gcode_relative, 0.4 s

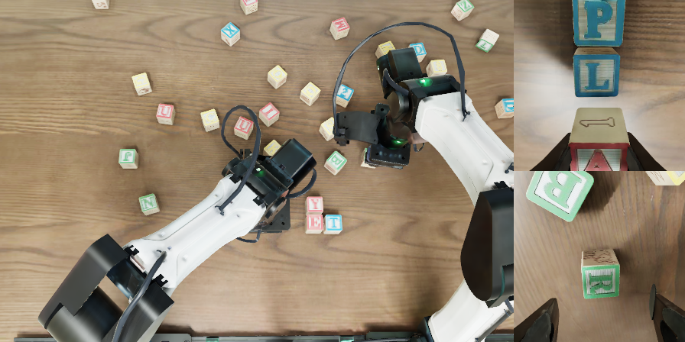R 361 -188 68, 8 2 -100, 98 -17 7, 56. L 228 33 65, 6 -6 -100, 0 -100 6, 29. Camera 35 63 900, 32 -3 -95, -1 -100 3

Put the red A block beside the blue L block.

T1 G91 G1 X-0.3 Y-1.7 Z-15.5 A-0.9 B1.4 C-0.4 S57.3
T2 G91 G1 X-2.9 Y0.7 Z-11.7 A0.9 B2.2 C0.0 S14.3
